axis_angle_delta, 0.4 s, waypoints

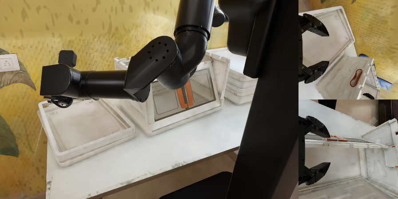R 320 46 208, -17 46 -87, 99 11 -13, 84. L 264 547 218, 71 -39 -58, -48 -88 0, 84. Camera -527 625 612, 80 -37 -48, -42 -91 0

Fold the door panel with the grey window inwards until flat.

right position: 6.2 0.7 -7.4; rotation: -0.90 -0.43 0.12 8.4; gripper: 8.4
